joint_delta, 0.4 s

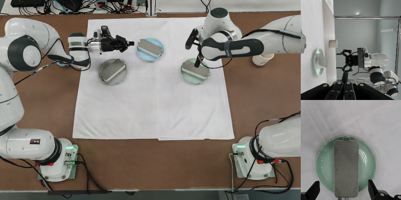R joints -3 15 31 -124 -12 136 -26, 494 -265 126, 0 1 -100, 89 -45 0, 88. L joints -1 42 -14 -106 -96 100 58, 576 124 193, -1 -100 7, 0 7 100, 1. Camera -95 18 1033, 36 1 -93, -1 -100 -1

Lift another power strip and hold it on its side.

R534569462506446553547501 L500500500500500500500499
